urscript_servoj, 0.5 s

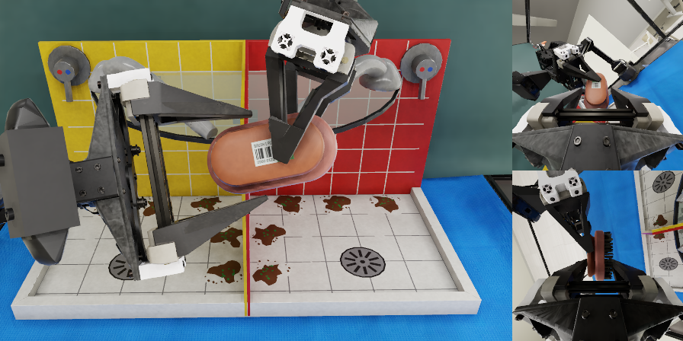R joints -3 3 -13 22 79 13, -55 -24 316, -36 35 -87, 88 -20 -44, 50. L joints -25 -6 38 -49 -50 95, -76 10 315, 19 -98 8, -55 -18 -82, 63. Camera -407 -1 508, 85 1 -52, 0 -100 0
servoj([-0.0446, 0.0610, -0.2211, 0.3923, 1.3825, 0.2246]) # right
rq_move(51) # right
servoj([-0.4392, -0.1061, 0.6694, -0.8596, -0.8778, 1.6552]) # left
rq_move(0) # left

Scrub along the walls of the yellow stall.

servoj([-0.0435, 0.0623, -0.2235, 0.3896, 1.3842, 0.2240]) # right
rq_move(215) # right
servoj([-0.4256, -0.1029, 0.6733, -0.8472, -0.8753, 1.6387]) # left
rq_move(168) # left
